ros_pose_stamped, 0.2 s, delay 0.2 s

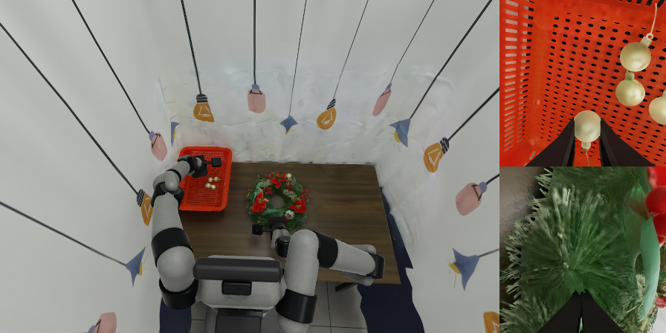R 328 -121 44, 67 11 -73, 73 4 68, 0. L 556 226 57, 23 -13 -96, -96 -20 -20, 19. Camera -106 -37 1244, 51 3 -86, 4 -100 -1
right_pose: {position: {x: 0.3277, y: -0.1205, z: 0.0440}, orientation: {x: 0.632, y: 0.684, z: 0.287, w: 0.226}}
right_gripper: {position: 0.0000}
left_pose: {position: {x: 0.5563, y: 0.2259, z: 0.0574}, orientation: {x: -0.763, y: 0.633, z: -0.130, w: 0.025}}
left_gripper: {position: 0.0187}

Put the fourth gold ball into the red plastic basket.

right_pose: {position: {x: 0.3171, y: -0.1215, z: 0.0332}, orientation: {x: 0.637, y: 0.688, z: 0.275, w: 0.213}}
left_pose: {position: {x: 0.5565, y: 0.2214, z: 0.0440}, orientation: {x: -0.759, y: 0.637, z: -0.130, w: 0.024}}
left_gripper: {position: 0.0069}
